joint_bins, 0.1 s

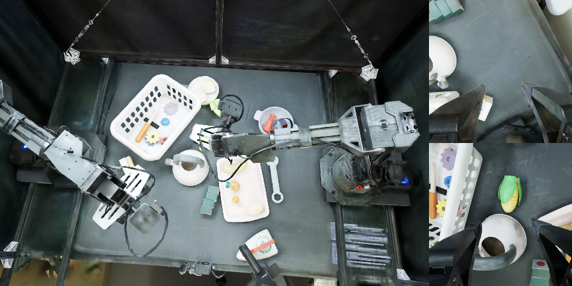R joints 3 15 2 -29 62 119, 56 5 144, 42 23 -88, -16 -93 -32, 60. L joints -30 -10 15 0 74 2, -164 175 219, -9 -17 -98, -84 54 -1, 44. Camera -249 -24 942, 34 2 -94, 6 -100 0

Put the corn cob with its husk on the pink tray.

127 130 129 127 124 128 255 128 128 128 128 128 128 187
